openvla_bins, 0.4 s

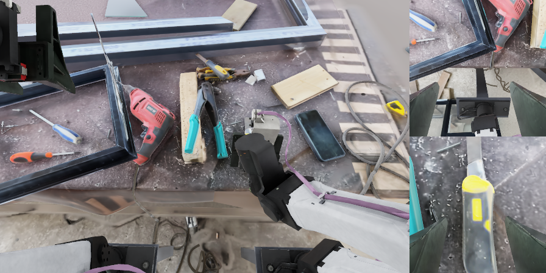R 131 39 587, 7 -48 87, 100 6 -5, 70. L -267 -85 333, 3 0 100, 100 -2 -3, 87. Camera 570, -1 -46 -89

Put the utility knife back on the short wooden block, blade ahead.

128 128 128 128 128 128 207 128 128 128 128 128 128 255
